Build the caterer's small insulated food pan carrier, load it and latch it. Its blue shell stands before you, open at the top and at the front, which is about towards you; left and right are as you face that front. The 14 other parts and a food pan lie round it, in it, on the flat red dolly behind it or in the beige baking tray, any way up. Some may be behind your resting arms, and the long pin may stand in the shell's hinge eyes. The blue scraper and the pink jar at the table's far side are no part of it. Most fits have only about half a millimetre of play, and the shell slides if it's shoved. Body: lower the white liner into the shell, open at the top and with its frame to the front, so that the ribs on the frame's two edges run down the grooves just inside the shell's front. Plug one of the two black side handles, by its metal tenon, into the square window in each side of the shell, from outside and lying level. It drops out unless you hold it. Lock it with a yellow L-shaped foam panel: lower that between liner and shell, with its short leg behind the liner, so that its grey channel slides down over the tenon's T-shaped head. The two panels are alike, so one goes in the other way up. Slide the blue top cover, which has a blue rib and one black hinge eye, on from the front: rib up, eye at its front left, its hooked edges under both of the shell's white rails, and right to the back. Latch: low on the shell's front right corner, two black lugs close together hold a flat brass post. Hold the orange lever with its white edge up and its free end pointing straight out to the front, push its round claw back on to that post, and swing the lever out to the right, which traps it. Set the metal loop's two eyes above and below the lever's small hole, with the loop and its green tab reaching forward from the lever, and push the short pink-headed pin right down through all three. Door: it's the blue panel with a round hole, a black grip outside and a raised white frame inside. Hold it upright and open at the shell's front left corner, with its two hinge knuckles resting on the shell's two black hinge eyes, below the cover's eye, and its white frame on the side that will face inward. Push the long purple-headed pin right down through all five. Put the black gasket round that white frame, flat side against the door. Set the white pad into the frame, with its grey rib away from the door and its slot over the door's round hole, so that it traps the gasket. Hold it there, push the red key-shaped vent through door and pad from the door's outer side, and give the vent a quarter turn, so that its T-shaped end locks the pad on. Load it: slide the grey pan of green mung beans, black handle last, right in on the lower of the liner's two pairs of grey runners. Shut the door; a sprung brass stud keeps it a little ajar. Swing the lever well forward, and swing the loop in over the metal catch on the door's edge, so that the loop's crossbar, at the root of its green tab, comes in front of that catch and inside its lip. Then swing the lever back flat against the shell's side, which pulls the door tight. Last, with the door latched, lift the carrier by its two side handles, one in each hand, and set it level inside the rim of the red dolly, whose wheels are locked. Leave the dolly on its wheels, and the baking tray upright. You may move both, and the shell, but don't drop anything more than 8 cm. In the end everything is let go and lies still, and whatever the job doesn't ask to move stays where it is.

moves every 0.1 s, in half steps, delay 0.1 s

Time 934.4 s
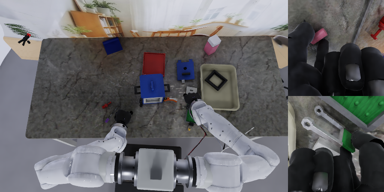C570 R567813349472596492476485404012e622733261 L472817326517599499506500600018e403739252

L500506500
L500506500
L500506500
L500506500
L500506500
L500506500
L500506500
L500506500
L500506500
R500500500500500500490 L500506500500500500483
R500500500500500500490 L500506500500500500483
L498502498500500500495
L496502496498500500495
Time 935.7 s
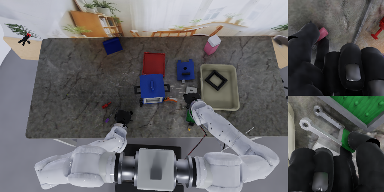C570 R567813349472596492476485404005e622733261 L472817326518598500506499600008e403740252

L496502496498500500495
hold
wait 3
L498472500
L498442500
